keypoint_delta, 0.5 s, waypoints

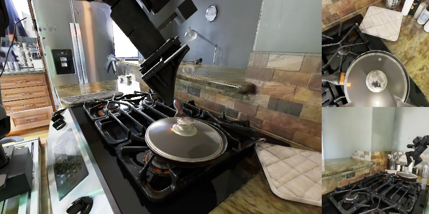R 14 108 360, 64 76 2, 3 1 -100, 74. Camera 307, 0 36 93, 100 -1 0

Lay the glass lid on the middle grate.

R548568497502499499501499499
